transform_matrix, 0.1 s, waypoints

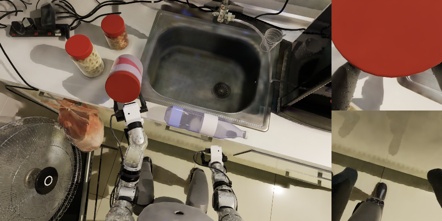R 260 -183 -266, 59 0 -81, 8 -100 6, 78. L 400 197 81, 93 35 -13, 35 -94 -7, 78. Camera 149 40 786, 29 2 -96, 8 -100 0
right matrix: 0.806 0.078 0.586 0.260 0.098 -0.995 -0.003 -0.183 0.583 0.060 -0.810 -0.266; gripper: 0.078
left matrix: 0.143 0.345 0.928 0.400 -0.026 -0.936 0.352 0.197 0.989 -0.075 -0.125 0.081; gripper: 0.078

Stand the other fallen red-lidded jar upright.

right matrix: 0.806 0.078 0.587 0.260 0.098 -0.995 -0.004 -0.183 0.583 0.061 -0.810 -0.266
left matrix: 0.137 0.359 0.923 0.404 -0.038 -0.930 0.367 0.196 0.990 -0.086 -0.114 0.083
